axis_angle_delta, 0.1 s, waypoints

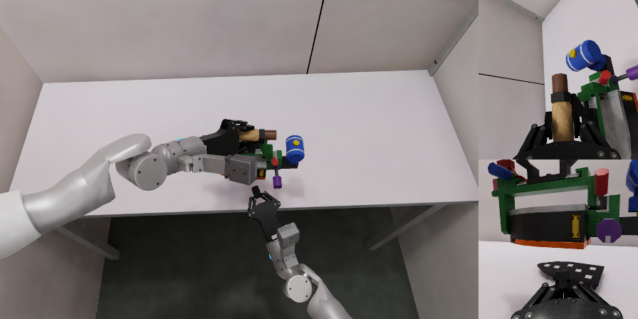R 476 -39 84, 90 36 23, 37 -93 1, 0. L 530 -22 260, 53 -72 -46, -65 1 -76, 25. Camera 147 -7 867, 47 1 -88, 0 -100 -1

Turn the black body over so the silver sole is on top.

right rotation: -0.14 0.94 0.30 0.1
left position: 4.8 1.0 -3.5; rotation: 0.20 0.22 0.95 1.7; gripper: 0.0
